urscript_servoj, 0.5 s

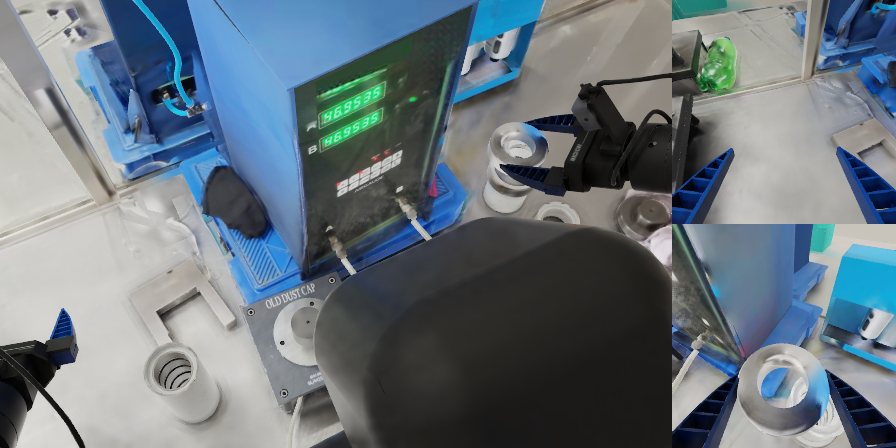R joints 17 -50 -35 -103 75 -62 32, 376 -404 193, 74 48 -47, 54 -84 0, 81. L joints -8 14 32 -126 -138 -82 -63, 444 321 171, 80 -21 -57, -25 -97 0, 102. Camera 15 81 955, 43 -22 -88, -45 -89 0
servoj([0.2948, -0.8647, -0.6030, -1.7922, 1.3077, -1.0800, 0.5520]) # right
rq_move(52) # right
servoj([-0.1327, 0.2483, 0.5616, -2.1958, -2.4102, -1.4369, -1.1035]) # left
rq_move(0) # left

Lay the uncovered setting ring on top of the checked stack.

servoj([0.6044, -0.6950, -0.6282, -2.3055, 1.2451, -0.9636, 0.6139]) # right
rq_move(154) # right
